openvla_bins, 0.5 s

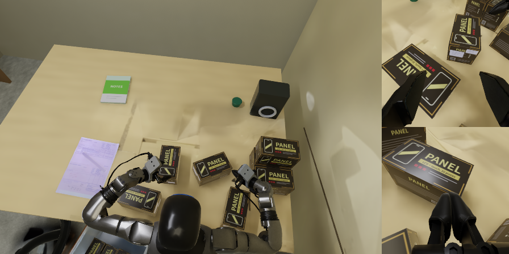R 193 204 1057, -63 -29 72, 66 -68 31, 0. L -104 182 998, 74 -8 67, 52 70 -49, 67. Camera 1121, 2 -53 -85

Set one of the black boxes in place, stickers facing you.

128 104 151 123 139 102 0 167 137 150 117 120 158 205
